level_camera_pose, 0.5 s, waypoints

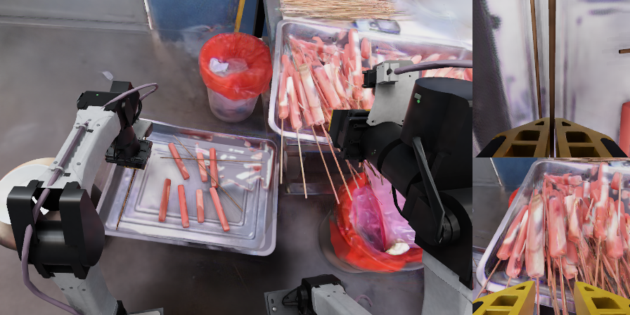R 206 360 281, -6 52 85, 100 0 7, 27. L -215 692 354, 0 100 1, 99 0 -13, 1. Camera 996, 6 87 49, 100 -6 0
R552590320494552585600500507027 L446673338500600501599500487001

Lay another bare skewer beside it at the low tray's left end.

R552590320494552585600500507028 L445679337500600496599500490000
